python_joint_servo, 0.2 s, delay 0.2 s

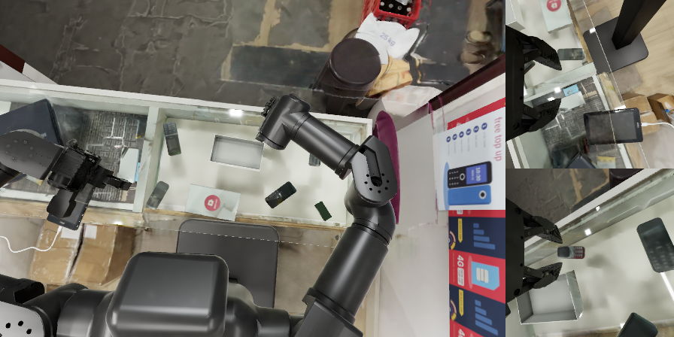R joints -84 -30 98 -82 126 -59 -29, 515 -122 27, 7 19 -98, -93 37 0, 48. L joints -98 81 -107 -119 -42 -70 -53, 278 331 102, 0 0 -100, 37 93 0, 67. Camera 215 -100 1006, 15 0 -99, 10 -100 1
right.servo_j([-1.471, -0.516, 1.714, -1.425, 2.200, -1.033, -0.497])
right.gripper.move(0.048)
left.servo_j([-1.718, 1.420, -1.869, -2.068, -0.733, -1.220, -0.922])
left.gripper.move(0.067)

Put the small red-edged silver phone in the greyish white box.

right.servo_j([-1.451, -0.506, 1.715, -1.403, 2.207, -1.015, -0.488])
left.gripper.move(0.068)
